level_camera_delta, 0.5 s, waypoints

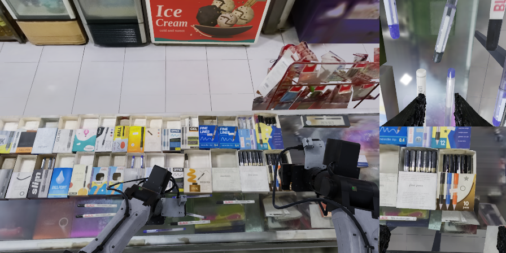R 310 710 243, -4 88 47, 100 2 4, 93. L -94 895 177, 5 99 10, 4 10 -99, 27. Camera 934, 1 88 48, 100 -1 0

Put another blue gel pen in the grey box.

R500500500500500500501 L504531487486504501501
